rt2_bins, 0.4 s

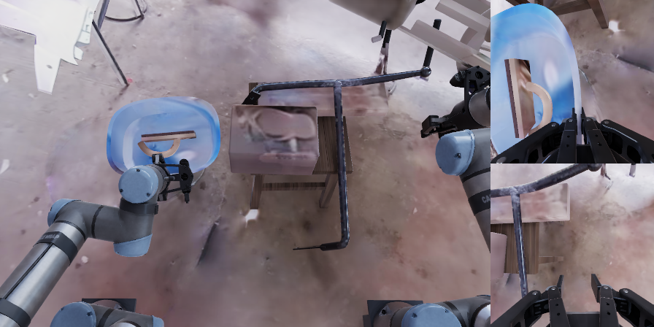R 456 -461 552, 19 16 -97, 3 -99 -16, 46. L 404 252 394, 43 5 -90, -90 -9 -43, 8. Camera 0 3 1381, 41 1 -91, 1 -100 -1

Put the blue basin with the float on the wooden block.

0 128 128 128 128 128 128 122 106 125 205 128 128 120 255
